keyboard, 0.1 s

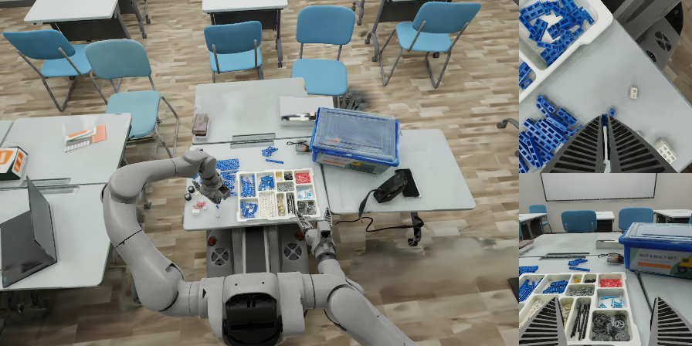R 188 1112 502, -7 37 93, 100 3 7, 119. L -231 1219 607, 0 100 0, -63 0 -77, 5. Camera 1271, -2 85 53, 100 3 0

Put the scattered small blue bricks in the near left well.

L> d4 s1 x2
